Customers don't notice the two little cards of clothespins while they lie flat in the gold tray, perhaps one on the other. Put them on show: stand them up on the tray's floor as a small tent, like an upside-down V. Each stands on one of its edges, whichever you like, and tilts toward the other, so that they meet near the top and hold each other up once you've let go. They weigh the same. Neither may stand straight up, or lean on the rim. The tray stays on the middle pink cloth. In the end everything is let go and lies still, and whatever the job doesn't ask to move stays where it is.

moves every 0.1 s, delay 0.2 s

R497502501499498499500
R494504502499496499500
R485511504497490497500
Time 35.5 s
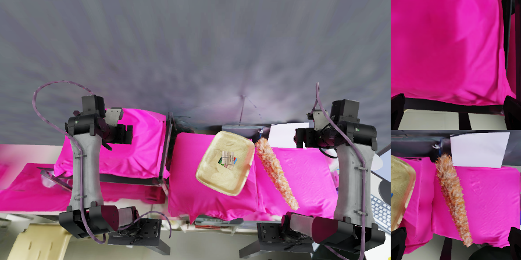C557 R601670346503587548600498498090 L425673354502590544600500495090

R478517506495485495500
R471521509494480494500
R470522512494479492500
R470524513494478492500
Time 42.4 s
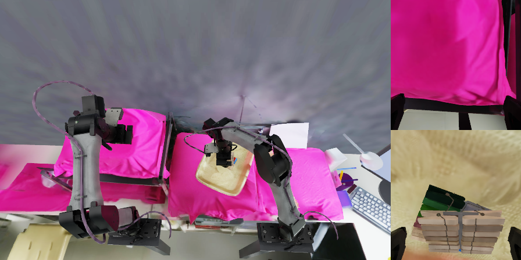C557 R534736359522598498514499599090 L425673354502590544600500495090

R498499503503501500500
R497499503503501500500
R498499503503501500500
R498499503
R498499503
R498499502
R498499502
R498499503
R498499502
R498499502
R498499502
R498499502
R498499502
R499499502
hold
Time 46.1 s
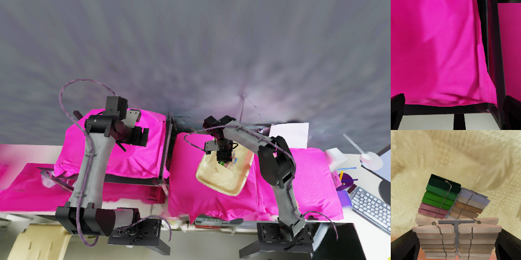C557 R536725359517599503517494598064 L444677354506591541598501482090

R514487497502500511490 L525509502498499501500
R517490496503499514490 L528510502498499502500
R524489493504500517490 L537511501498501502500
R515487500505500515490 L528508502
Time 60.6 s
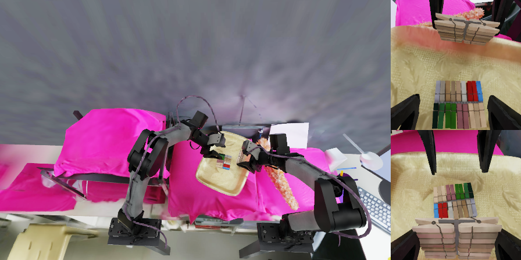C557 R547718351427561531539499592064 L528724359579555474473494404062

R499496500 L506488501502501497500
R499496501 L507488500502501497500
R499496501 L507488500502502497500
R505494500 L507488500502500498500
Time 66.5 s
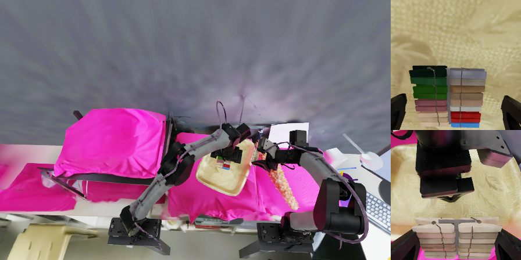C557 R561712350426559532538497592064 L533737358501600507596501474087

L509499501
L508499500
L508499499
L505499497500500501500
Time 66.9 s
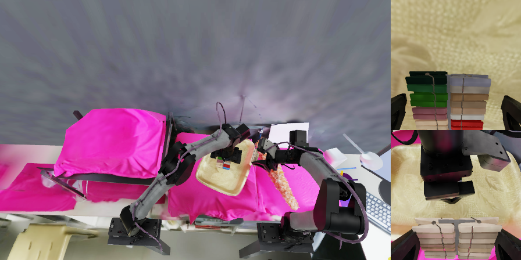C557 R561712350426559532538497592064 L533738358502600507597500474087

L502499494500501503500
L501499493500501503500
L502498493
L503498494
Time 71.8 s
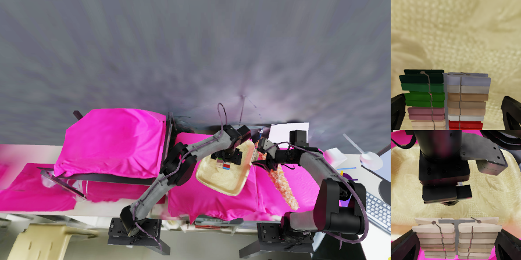C557 R561712350426559532538497592064 L533739357500600506596502473087

L498499502500500500470
L497499501500500500485
L497499501500500500493
L497499501500500500493
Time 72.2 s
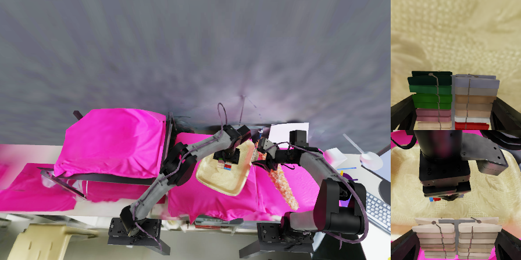C557 R561712350426559532538497592064 L533739357500600507596502473064

L497499501500500500493
L497499501
L497499501
L497499501
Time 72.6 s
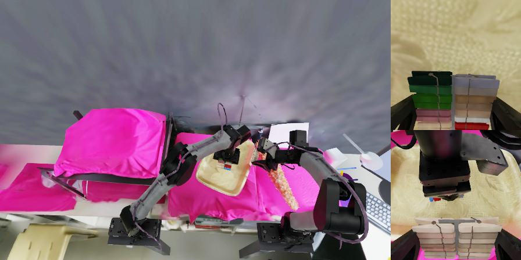C557 R561712350426559532538497592064 L533739357501600507596501473064

L497499501
L497499501
L497500501
L498499501
L498500501
L498499501
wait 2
L499494501500501500490
L499489501501502499490
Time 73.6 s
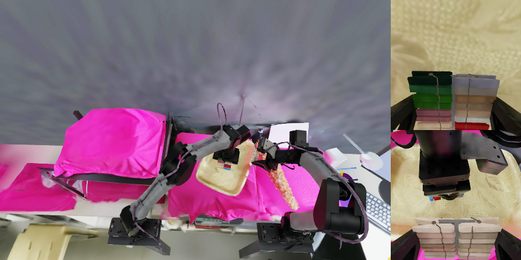C557 R561712350426559532538497592064 L533739358501600507596501473064

L500477501502506496504
L501465500504509494500
L505457500506513490490
L511452501508516485490
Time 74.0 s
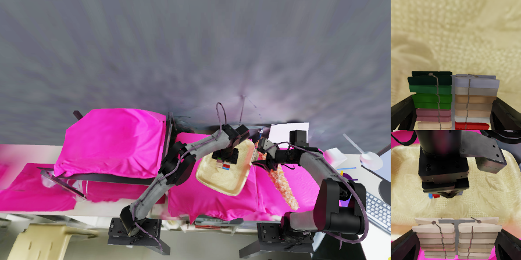C557 R561712350426559532538497592064 L530737357500600506595502468064

L514459501510519482504
L517468501510521480500
R499501500 L520475502510523479490
L524476504511524478490
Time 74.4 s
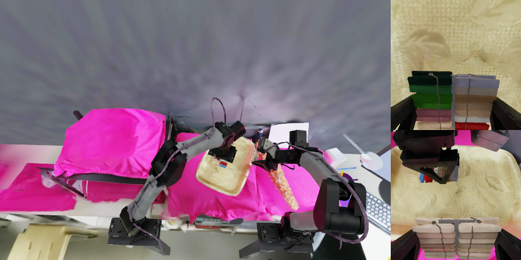C557 R561712350426559532538497592064 L527729357509599512589497455064

R497501500 L526475504512525477504
R494501501500499500490 L527472504512525476500
R492501502 L528469504512526475490
R489501502501498500490 L529467504512526474490
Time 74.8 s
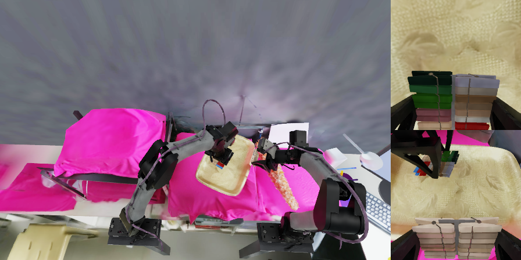C557 R561712350426559532538497592064 L526728356524596514577490436064

R488501502 L528467503512526474504
R488502503 L527468502512526475500
R489502503500499500490 L527468501513527475500
R489502504 L526469500513527474490
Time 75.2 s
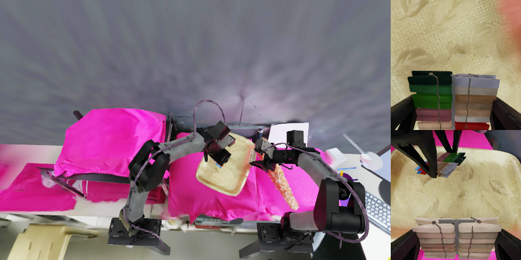C557 R558712350425559531536497593064 L527726356541590513559484421064

R489502504501499499490 L524469500513527474490
R489502504 L524469500513527474504
R489503504 L524467500513528474500
R490504505501500498490 L523467498513528474490
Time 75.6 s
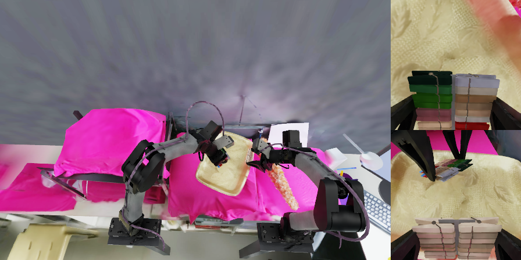C557 R554713350423558529533497594064 L528725357558581508536483408064

R490504506 L522467496513529474490
R490503506 L520468495513529474504
R490504506501500498490 L519468495513529474500
R490504506 L518471494512529474490
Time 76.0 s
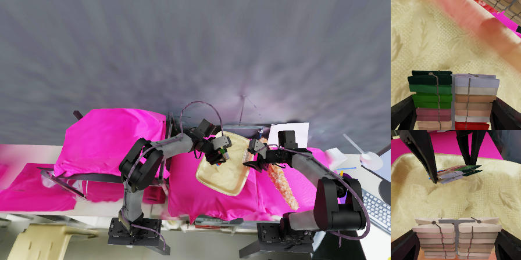C557 R551713350423558527531497595064 L529723357569572501515487402064

R491508507 L516475493511529475490
R490511508 L515481491511529476504
R490516508 L516490491509526479500
R490518510502502498490 L518493492508523481490
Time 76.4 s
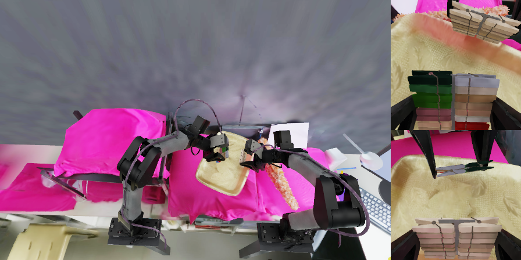C557 R547715350422558526530497595064 L529719357579560490491496401064

R493513510503502498490 L519489494506518483490
R494509511503502498490 L520489496505513485490
R495506511504502499490 L519489498504509487504
R495506509503502499490 L519492499503507489500
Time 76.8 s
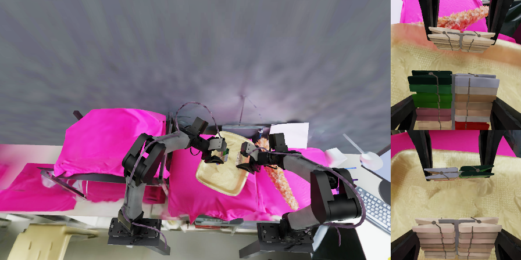C557 R545721351423558525529498596064 L530723355582554480476501403064

R496506507502502498490 L518495497502507490490
R496505507502502498490 L517496496501506491490
R497505507502502498490 L517496495501506491490
R497506507502502498490 L517497494501506492504
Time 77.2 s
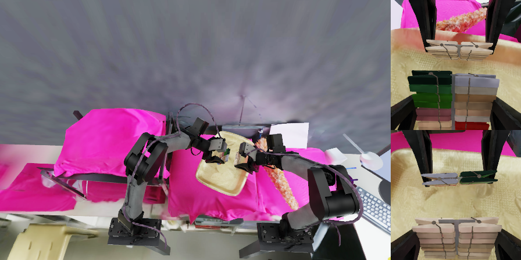C557 R543723352422558525529498596064 L532724356583552481475504403064

R497506506502502498490 L516498493500506493500
R498503506502502498490 L514497493499506493490
R498502505502502498490 L513495492499506493490
R499501505502502498490 L513493492499506493490
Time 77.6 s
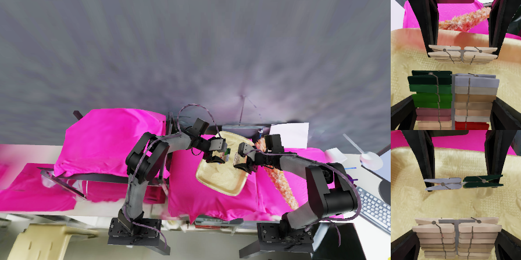C557 R543724352422558525530498595064 L532725357583552481475505403064

R499501505502502498490 L513492492499506493504
R499501504 L513492492499505493500
R499501504 L513492492499505493490
R499501504 L513492492499505493490
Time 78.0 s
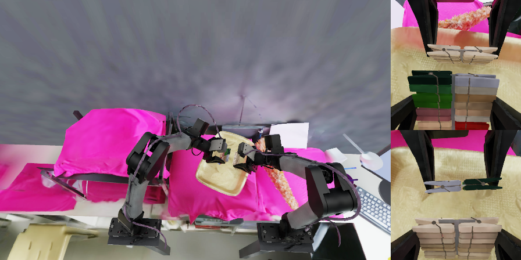C557 R543724352423558526530497595064 L532726357584552481475506403064

R499500504 L513493491499506494490
R499500504 L512493491499506494504
R500500504 L512493491498506494500
R500500503 L512493491498505494490
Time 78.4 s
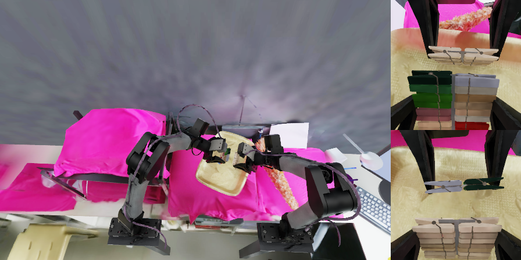C557 R542724353423558527530497595064 L533725357584551482475507403064

R500500503 L512493491498505494490
R500500503 L512493491498505494490
R500500503 L512493491498506494504
R500500503 L512493491498506494500
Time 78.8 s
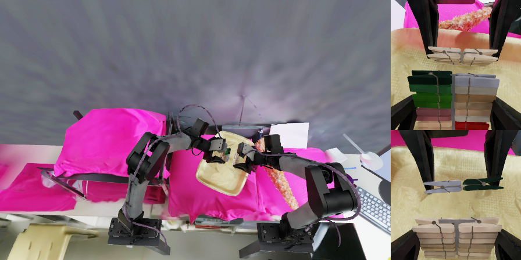C557 R542724353423558527530497595064 L533725357584551482475507403064

R500500503 L512493492499505494490
R500500503 L511493493499504495490
L511492494499504495490
L510493494499504495504
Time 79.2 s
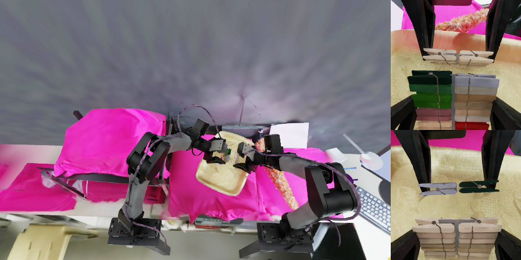C557 R543724353424558528531496595064 L533725357584550480474507404064

L510493494499504495500
L510493494499504495490
L509493494499504495490
L509494494499504496490
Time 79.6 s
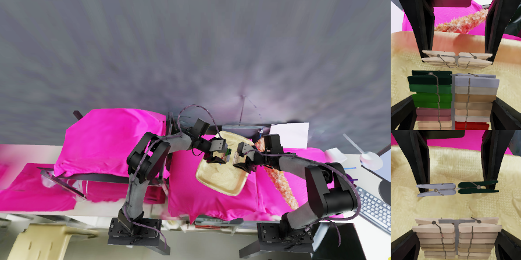C557 R543724353424559528531495595064 L533725357584550480473507404064

L508494495499503496504
L507495496499503497500
L507495497499503497490
L507496497499502497490
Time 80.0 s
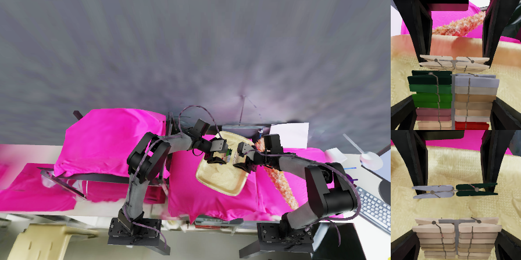C557 R543724353424559528531495595064 L534725356585549479472507404064

L507495497499502497490
L507495497499502497504
L506495497499502497500
L506495497499502497490
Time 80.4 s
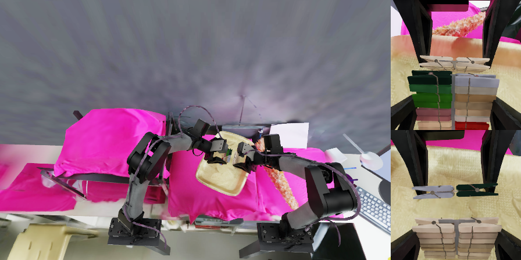C557 R543725353424559528531495595064 L534725356585549479472507404064

L506495497499503497490
L506495497499502498490
L506495497499502498504
L506496497499502498500
